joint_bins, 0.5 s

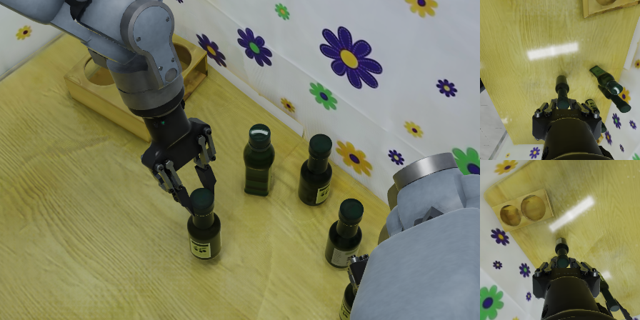R joints 70 54 -129 90 -95 25 36, 522 -241 152, 12 23 -97, -88 47 0, 32. L joints -62 -71 110 -96 98 -20 -34, 454 -13 156, -2 -37 -93, 100 -7 0, 32. Camera 123 -395 1065, 39 36 -85, 68 -73 0

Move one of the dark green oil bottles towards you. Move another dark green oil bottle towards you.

117 138 125 107 78 70 170 0 142 113 124 157 176 170 84 0
